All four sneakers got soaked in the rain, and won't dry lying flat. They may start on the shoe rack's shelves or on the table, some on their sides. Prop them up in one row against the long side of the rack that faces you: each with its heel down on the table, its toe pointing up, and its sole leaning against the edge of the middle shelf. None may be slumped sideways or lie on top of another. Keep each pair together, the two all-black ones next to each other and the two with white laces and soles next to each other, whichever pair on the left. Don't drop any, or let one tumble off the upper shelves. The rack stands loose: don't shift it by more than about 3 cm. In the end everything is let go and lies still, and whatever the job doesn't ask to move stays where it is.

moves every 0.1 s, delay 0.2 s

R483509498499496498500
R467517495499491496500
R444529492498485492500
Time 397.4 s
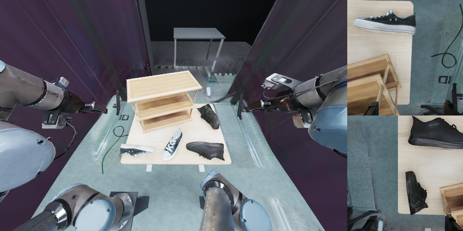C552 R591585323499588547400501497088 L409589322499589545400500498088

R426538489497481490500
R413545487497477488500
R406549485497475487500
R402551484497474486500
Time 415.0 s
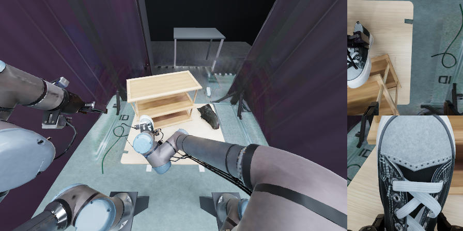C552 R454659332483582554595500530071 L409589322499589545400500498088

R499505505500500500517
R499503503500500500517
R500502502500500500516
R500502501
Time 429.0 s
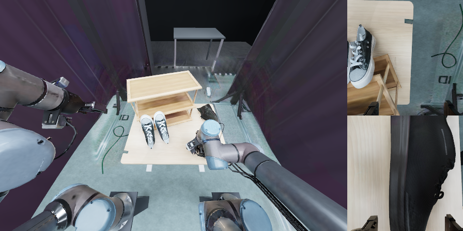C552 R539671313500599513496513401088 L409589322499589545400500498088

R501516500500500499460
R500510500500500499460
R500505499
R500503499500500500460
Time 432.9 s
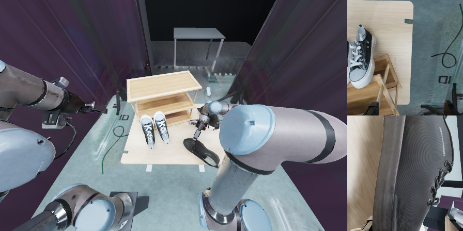C552 R533672317459557429472418450088 L409589322499589545400500498088

hold
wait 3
R506497511
R513496522
R519494532
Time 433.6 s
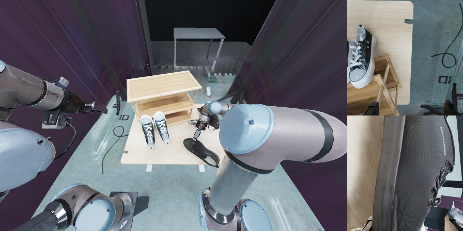C552 R533672317459557429472418450088 L409589322499589545400500498088

R524494539
R528493545
R531492548501500499500
R530490532508498490500
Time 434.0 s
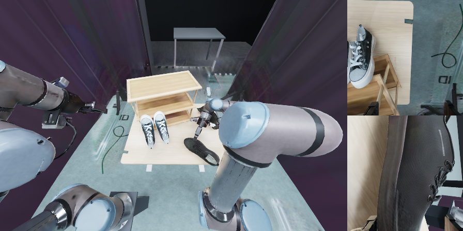C552 R538671325459557429472418450088 L409589322499589545400500498088

R529488514515496480500
R524486493521493471500
R518482478526492465500
R513481469528491462500
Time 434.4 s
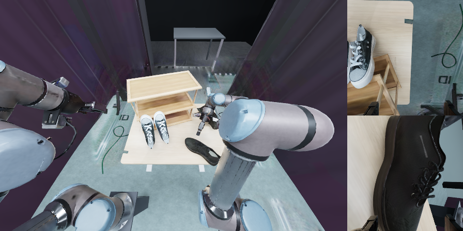C552 R545669332466566433465425444088 L409589322499589545400500498088

R510479465528490460500
R508478464527490459500
R506477465526489459500
R505478469523490461500
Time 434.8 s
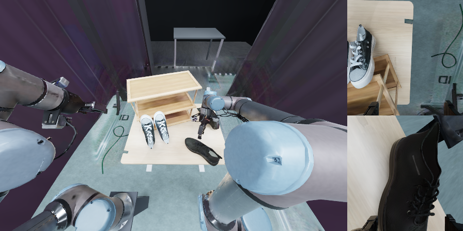C552 R548664325497586448451454426088 L409589322499589545400500498088

R504479472521490464500
R503482478517492470500
R503485482514493475500
R502490488510495483500
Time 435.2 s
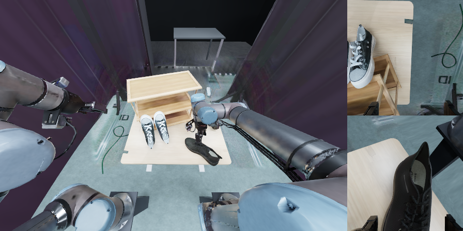C552 R549659317529589466448485416088 L409589322499589545400500498088

R501494492506497489500
R501496495504498494500
R501498497502499497500
R500499498
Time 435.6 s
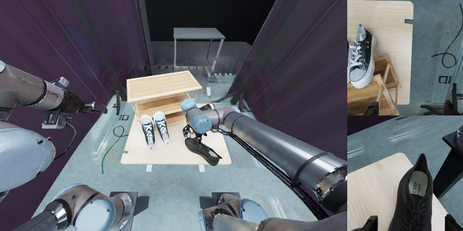C552 R549657315542587474450499413088 L409589322499589545400500498088

hold
hold
hold
hold
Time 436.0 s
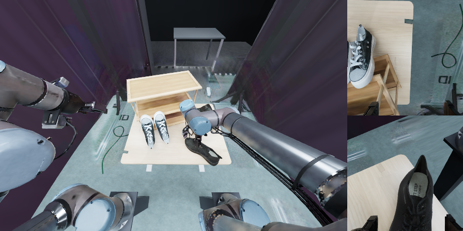C552 R549657314544587475450500413088 L409589322499589545400500498088

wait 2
R503513494500504500500
R506526488500508500500
R511538483500510500500
R515547481500511500500
R517546482500509500500
R517543484500506500500
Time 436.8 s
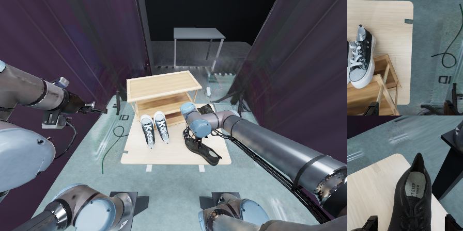C552 R551663311542587473445501416088 L409589322499589545400500498088

R515536486499504500500
R513531489
R510522492499501500460
R507515495500500500460
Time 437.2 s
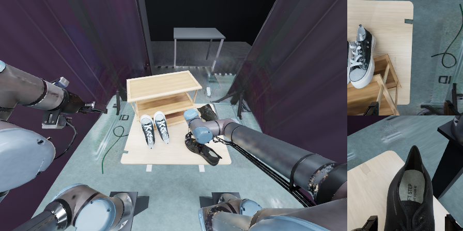C552 R555673308541587471441500419088 L409589322499589545400500498088

R504509497500500500460
R503505498
R501502499500500500460
R501502499499500500460
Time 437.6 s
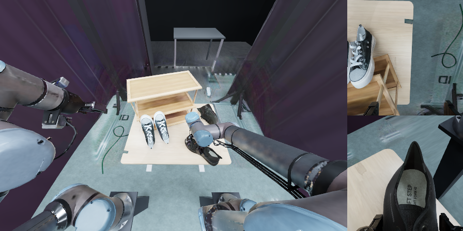C552 R556676307541587471441501419074 L409589322499589545400500498088

R501501499499500500460
R501501499499500500460
R501501499
R501501499
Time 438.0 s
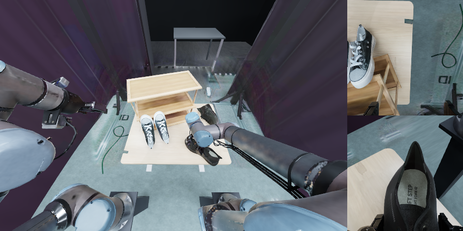C552 R556676307540587471441500419074 L409589322499589545400500498088

R501501499
R501501499
R501501499
R501501499
R501501499
R500485501501501501490
R499468502503502502490
R493459513512507509490
R486454524522513516490
R481457533529517521490
R477460539534520525490
R476464542537522526490
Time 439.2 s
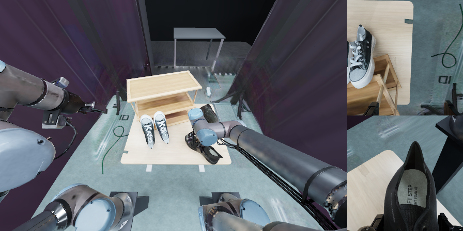C552 R554666310531593479435504424074 L409589322499589545400500498088

R475466544538523527490
R475466545539523528490
R475466546539523528490
R474467547538523528490
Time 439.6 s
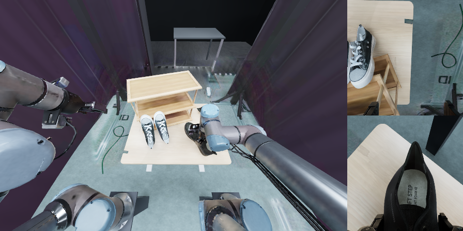C552 R548658320508600505421509440074 L409589322499589545400500498088

R474467548538522528490
R475476550533520525490
R476484551529517522490
R480496546521512516490
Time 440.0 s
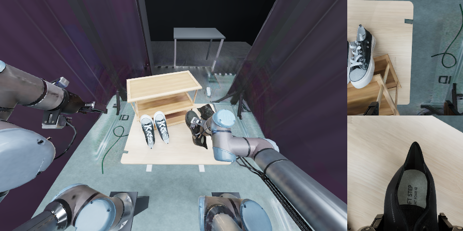C552 R542651331489592537409506459073 L409589322499589545400500498088

R483507541514508510490
R489509529508505506490
R492508519504503503490
R495505510
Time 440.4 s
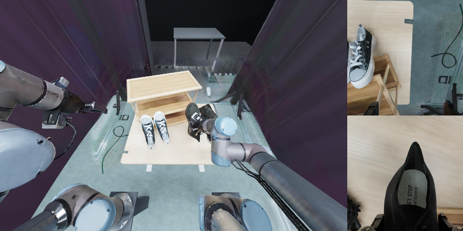C552 R537650342483583553405501469073 L409589322499589545400500498088

R497503505
R499501503
R500500502
hold
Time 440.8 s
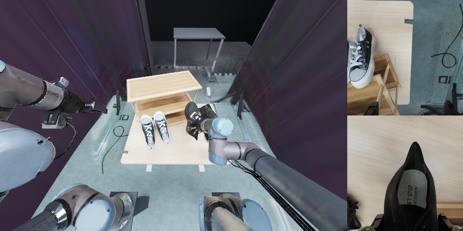C552 R536652344483582554405500470073 L409589322499589545400500498088

hold
hold
hold
hold
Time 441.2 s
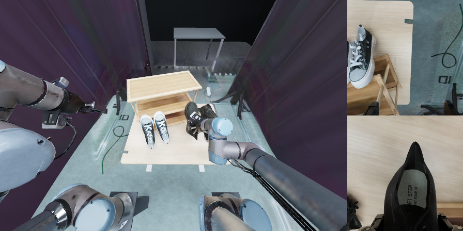C552 R536652345483582555405500470073 L409589322499589545400500498088

hold
R498505506
R496510512
R494515517
R493518521
R493518520
R494516519
R495512514500500500515
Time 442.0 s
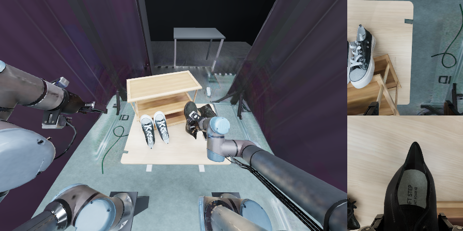C552 R535655349483582554405500470073 L409589322499589545400500498088

R497508509500500500515
R498505505500500500515
R499503502500500500515
R499502501500500500514
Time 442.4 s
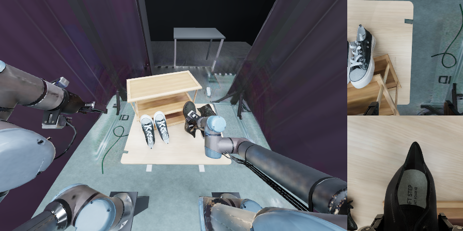C552 R534658352483582554405500470074 L409589322499589545400500498088

hold
hold
hold
hold
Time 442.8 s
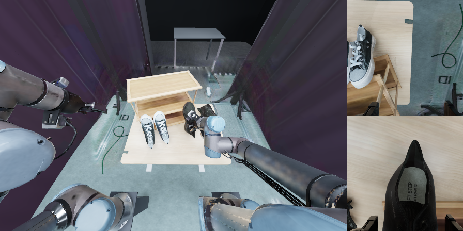C552 R534658353483582555405500470088 L409589322499589545400500498088

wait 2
R503486491
R506473482
R511457472
R516446464499500500500
R537456480491503496500
R556469497482505493500
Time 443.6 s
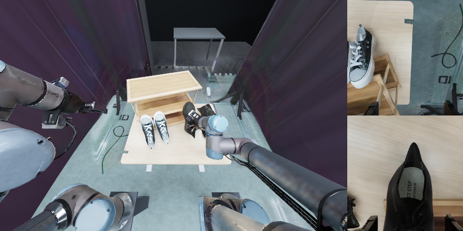C552 R535651348483582555405500470088 L409589322499589545400500498088

R573488519475508490500
R583502534469509488500
R587514543466510487500
R588521548465510486500
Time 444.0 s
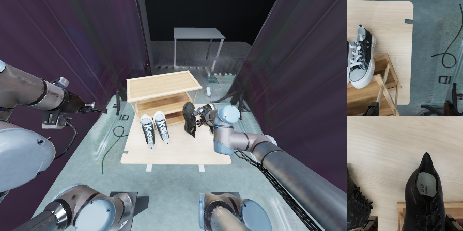C552 R549645349490590542403502475088 L409589322499589545400500498088

R581524547467509487500
R575524545469508488500
R562521538474506490500
R552518532478505492500
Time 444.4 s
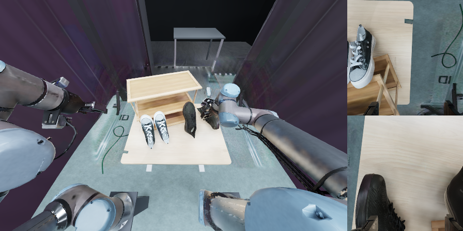C552 R569650360504599515402506481088 L409589322499589545400500498088

R536513522485504494500
R523508513491503496500
R513505507495502498500
R507502503
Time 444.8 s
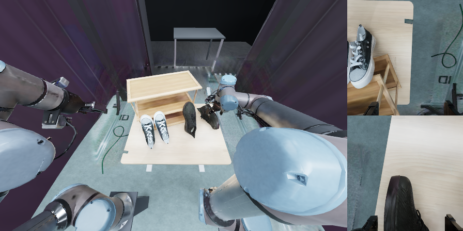C552 R580653368510599498402510484088 L409589322499589545400500498088

R503501501
R502500501
hold
hold
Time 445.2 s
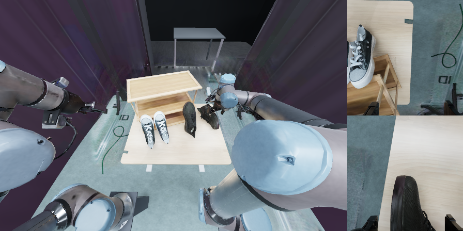C552 R582654368511599496402510485088 L409589322499589545400500498088

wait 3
R502515500500498501500
R505529501500497502500
R506544500500496503500
R507554500500496504500
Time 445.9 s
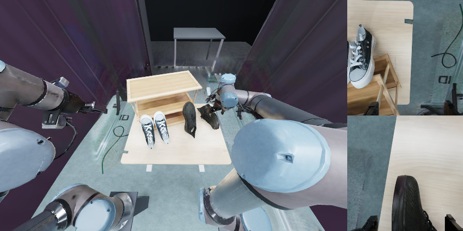C552 R583655369511599496402510484088 L409589322499589545400500498088

R506554499500497503500
R505551498500498502500
R503543498
R502536498
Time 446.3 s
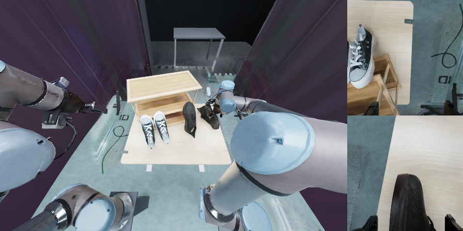C552 R584668369508600496402507482088 L409589322499589545400500498088

R501526498500500501460
R501517499500500501460
R500510499500500500460
R500506499
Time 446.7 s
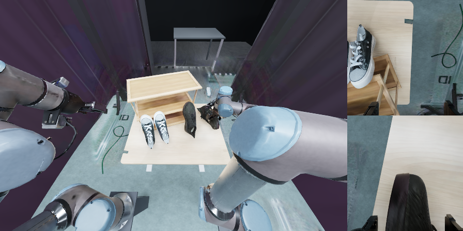C552 R585675369508600497402507481088 L409589322499589545400500498088

R500503499500500500460
R500502499500500500460
R500501498500500500460
R500501498500500500460
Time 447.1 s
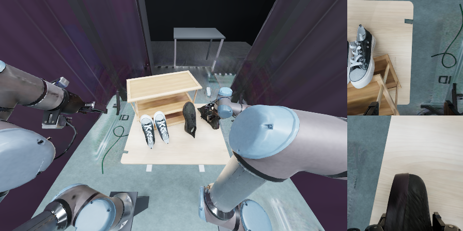C552 R585676369508600497402507481061 L409589322499589545400500498088

hold
hold
hold
hold
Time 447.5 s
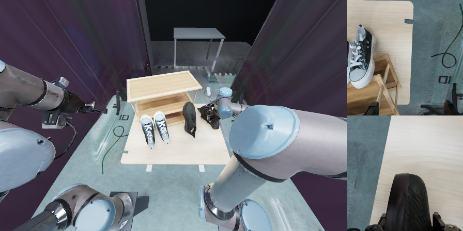C552 R585676369508600497402507481061 L409589322499589545400500498088

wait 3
R498484499500501503490
R497466499500502506490
R491462500501508517490
R486460505504513527490
R481468505505518537490
R478474506506522543490
R477479507506523546490
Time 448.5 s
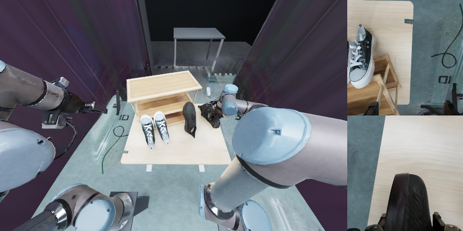C552 R583669368492600498401492488061 L409589322499589545400500498088

R476482508506524547490
R476485507506524548490
R477486508506525548490
R479494507505523545490
